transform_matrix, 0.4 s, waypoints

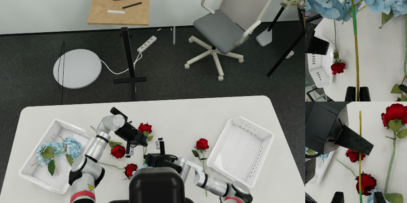R 318 -3 245, 45 59 -68, 14 -79 -59, 36. L 400 19 219, -30 -63 -72, 22 68 -70, 3. Camera 44 -10 1417, 46 -2 -89, -4 -100 0
right matrix: 0.884 0.142 0.446 0.318 -0.168 -0.793 0.586 -0.003 0.436 -0.593 -0.677 0.245; gripper: 0.036
left matrix: -0.927 0.221 -0.303 0.400 0.369 0.683 -0.630 0.019 0.068 -0.696 -0.715 0.219; gripper: 0.003

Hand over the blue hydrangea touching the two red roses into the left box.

right matrix: 0.885 0.135 0.446 0.317 -0.173 -0.795 0.582 -0.006 0.433 -0.592 -0.680 0.246
left matrix: -0.758 0.616 -0.214 0.408 0.639 0.638 -0.430 0.116 -0.128 -0.462 -0.877 0.218; gripper: 0.000
